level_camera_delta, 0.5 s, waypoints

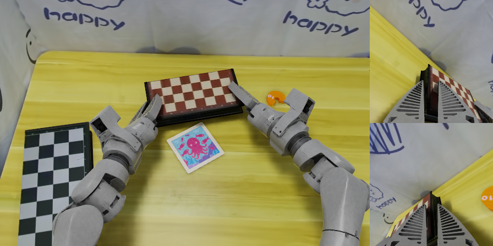R 138 797 574, -47 29 83, 66 74 11, 25. L -85 800 531, 24 40 89, 73 -68 11, 32. Camera 861, 0 86 51, 100 0 0

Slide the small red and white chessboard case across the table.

R554498447499507501498 L564492467501509500497
